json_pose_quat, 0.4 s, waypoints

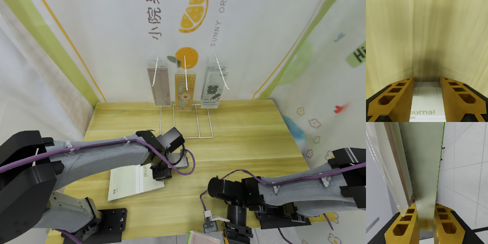R -115 -97 85, -95 28 -12, 11 -5 -99, 17. L 162 94 18, 2 -12 -99, -99 -12 0, 43. Camera -14 54 620, 56 -7 -83, -7 -100 3
{"right": {"position": [-0.115, -0.097, 0.085], "rotation": [0.527, -0.605, -0.443, 0.399], "gripper": 0.017}, "left": {"position": [0.162, 0.094, 0.018], "rotation": [0.041, 0.748, -0.661, 0.046], "gripper": 0.043}}

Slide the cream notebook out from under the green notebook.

{"right": {"position": [-0.101, -0.090, 0.089], "rotation": [0.543, -0.613, -0.421, 0.389], "gripper": 0.000}, "left": {"position": [0.157, 0.165, 0.018], "rotation": [0.044, 0.740, -0.669, 0.043], "gripper": 0.042}}
